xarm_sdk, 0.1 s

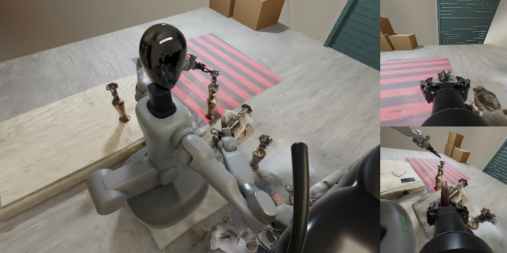R 373 -62 456, 53 58 -62, 82 -53 21, 39. L 714 570 438, 86 -3 -50, -3 -100 0, 96. Camera -247 -588 1479, 35 53 -78, 84 -55 0
right.set_servo_cartesian([373.4, -62.1, 455.8, 160.9, -49.2, 72.1])
right.set_gripper_position(344)
left.set_servo_cartesian([714.2, 570.0, 438.5, -180.0, -59.8, -2.0])
left.set_gripper_position(846)

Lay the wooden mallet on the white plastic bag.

right.set_servo_cartesian([407.0, -90.6, 412.6, 166.7, -53.4, 56.0])
right.set_gripper_position(0)
left.set_servo_cartesian([714.2, 570.0, 438.5, -180.1, -59.8, -1.9])
